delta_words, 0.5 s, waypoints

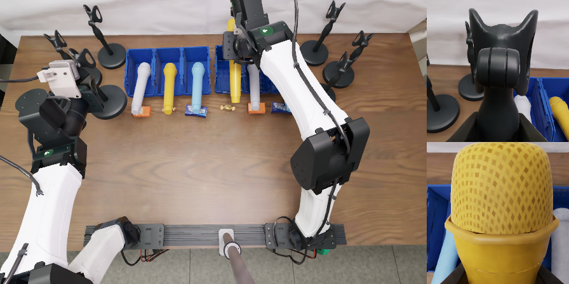R 56 566 463, -17 78 60, 99 13 11, 36. L -326 518 331, -4 29 96, 100 -2 5, 25. Camera 791, -1 95 30, 100 1 0

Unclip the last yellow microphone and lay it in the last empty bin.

R left 13 down 104 away 15 tipnear 18 cw 9 tipright 1 close 36 L left 74 down 75 away 63 tipaway 3 ccw 15 tipleft 2 close 25
